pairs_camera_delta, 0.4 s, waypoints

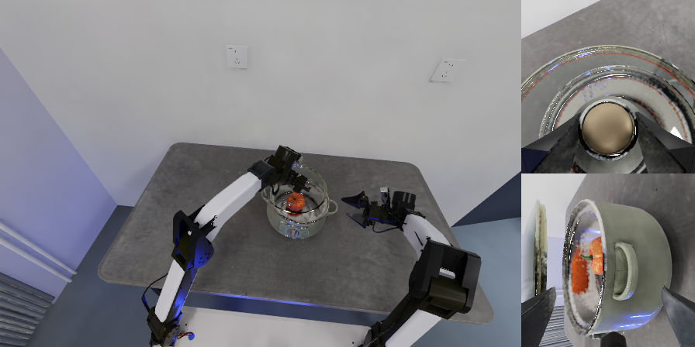R 322 126 849, -75 -12 65, 42 68 61, 87. L 130 20 823, 50 9 86, 72 51 -47, 44. Camera 855, 3 -68 -73

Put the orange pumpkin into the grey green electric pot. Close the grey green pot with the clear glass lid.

R: position x=+13 y=+22 z=+18 rotation rx=-3.6 ry=-8.7 rz=+12.3 grip=+1 | L: position x=+28 y=+26 z=+30 rotation rx=-0.7 ry=-0.4 rz=+0.9 grip=-44
